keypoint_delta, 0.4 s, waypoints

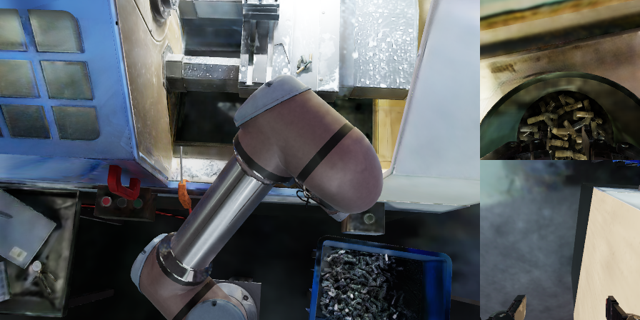R 760 616 178, 3 88 48, -100 1 5, 87. L 150 1267 296, 0 100 0, -96 0 29, 40. Camera 1351, -5 97 22, 100 5 0

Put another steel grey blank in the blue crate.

R500500500505500500496500500 L496316508511500519490500479
